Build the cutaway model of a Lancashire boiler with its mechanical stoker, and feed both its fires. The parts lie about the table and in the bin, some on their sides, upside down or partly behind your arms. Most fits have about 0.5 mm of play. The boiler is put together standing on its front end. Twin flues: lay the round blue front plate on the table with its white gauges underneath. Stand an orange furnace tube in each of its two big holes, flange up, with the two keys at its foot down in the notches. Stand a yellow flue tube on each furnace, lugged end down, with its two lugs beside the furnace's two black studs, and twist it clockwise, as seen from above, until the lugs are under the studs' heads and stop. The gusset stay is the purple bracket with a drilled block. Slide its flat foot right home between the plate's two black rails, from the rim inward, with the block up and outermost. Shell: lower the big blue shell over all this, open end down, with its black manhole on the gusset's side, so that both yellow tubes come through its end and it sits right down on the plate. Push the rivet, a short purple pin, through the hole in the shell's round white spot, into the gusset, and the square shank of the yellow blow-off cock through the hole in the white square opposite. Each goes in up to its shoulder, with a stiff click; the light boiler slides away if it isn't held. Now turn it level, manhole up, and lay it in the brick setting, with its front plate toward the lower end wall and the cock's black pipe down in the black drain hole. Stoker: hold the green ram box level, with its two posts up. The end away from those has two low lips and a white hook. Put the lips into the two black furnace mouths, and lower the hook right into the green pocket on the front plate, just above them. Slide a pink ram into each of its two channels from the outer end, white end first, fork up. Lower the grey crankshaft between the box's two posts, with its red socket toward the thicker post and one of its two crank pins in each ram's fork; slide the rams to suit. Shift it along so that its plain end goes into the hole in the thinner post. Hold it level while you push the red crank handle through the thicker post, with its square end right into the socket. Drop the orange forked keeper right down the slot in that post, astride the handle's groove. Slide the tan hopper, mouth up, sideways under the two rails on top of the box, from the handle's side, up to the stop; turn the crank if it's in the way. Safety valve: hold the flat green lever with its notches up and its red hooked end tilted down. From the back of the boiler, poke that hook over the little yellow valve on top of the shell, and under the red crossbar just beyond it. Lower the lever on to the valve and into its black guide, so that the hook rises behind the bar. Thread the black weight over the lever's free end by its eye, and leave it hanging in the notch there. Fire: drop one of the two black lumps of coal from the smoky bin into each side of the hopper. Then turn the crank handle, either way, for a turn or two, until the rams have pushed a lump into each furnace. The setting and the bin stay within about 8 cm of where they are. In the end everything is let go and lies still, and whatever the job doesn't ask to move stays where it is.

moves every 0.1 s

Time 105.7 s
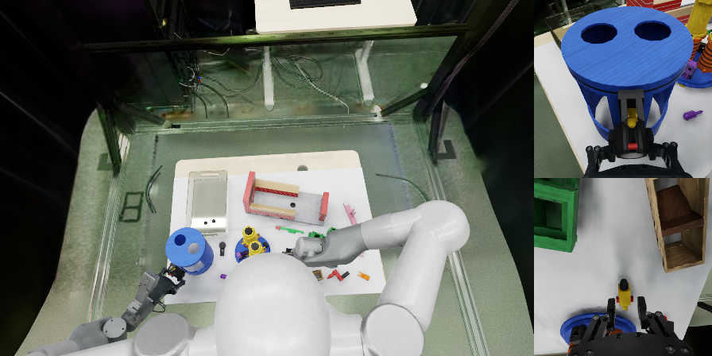C564 R512800299474597501497500400026e595689300 L420783292546550573585499448034e377675221

L501465495501513500490
L505461494501518501490
L516459505502512501490
L528460515502505500490e508481486
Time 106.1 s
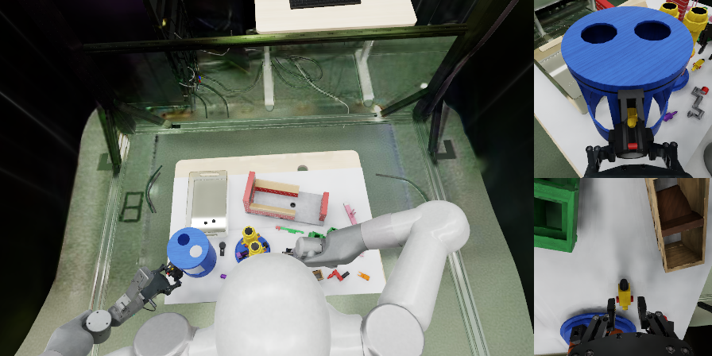C564 R512800299474597501497500400026e595689300 L424769291558551564575499434034e381667210

L538458518502503499490e507483490
L537460515501503500490
L534457512501507500490
L533454511501511499490
